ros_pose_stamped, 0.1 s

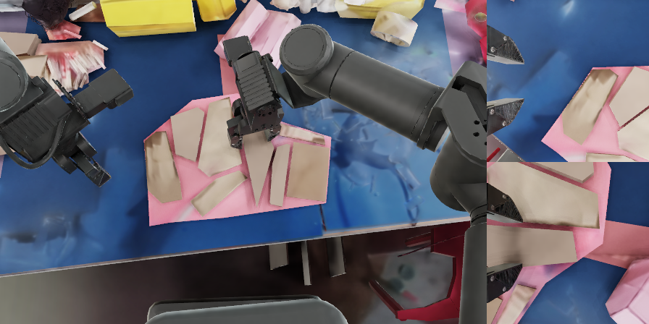R 457 -37 24, 0 0 -100, 28 -96 0, 56. L 366 262 114, 0 0 -100, -74 -67 0, 48. Camera 149 1 854, 29 -1 -96, 0 -100 1
right_pose: {position: {x: 0.4569, y: -0.0369, z: 0.0239}, orientation: {x: 0.990, y: 0.142, z: 0.000, w: 0.000}}
right_gripper: {position: 0.0557}
left_pose: {position: {x: 0.3661, y: 0.2621, z: 0.1141}, orientation: {x: 0.914, y: -0.406, z: 0.000, w: 0.001}}
left_gripper: {position: 0.0479}

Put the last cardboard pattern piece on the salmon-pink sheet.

right_pose: {position: {x: 0.4564, y: -0.0363, z: 0.0172}, orientation: {x: 0.990, y: 0.143, z: -0.001, w: 0.001}}
right_gripper: {position: 0.0449}
left_pose: {position: {x: 0.3662, y: 0.2622, z: 0.1140}, orientation: {x: 0.914, y: -0.406, z: 0.000, w: 0.001}}
left_gripper: {position: 0.0494}
